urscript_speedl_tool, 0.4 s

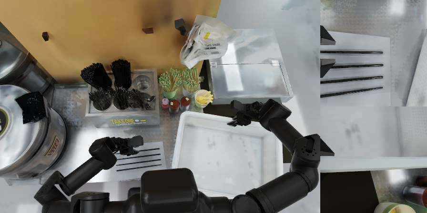R 376 1166 377, -47 88 -5, 18 15 97, 10. L -155 1223 242, 42 91 5, 12 0 -99, 23. Camera 1297, -1 93 38, 100 2 0

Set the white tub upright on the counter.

speedl(in_tool([-0.003, -0.007, 0.001, -0.01, 0.01, 0.03]), a=5) # right
rq_move(255) # right
speedl(in_tool([0.000, 0.000, 0.000, 0.00, 0.00, 0.00]), a=5) # left
rq_move(199) # left
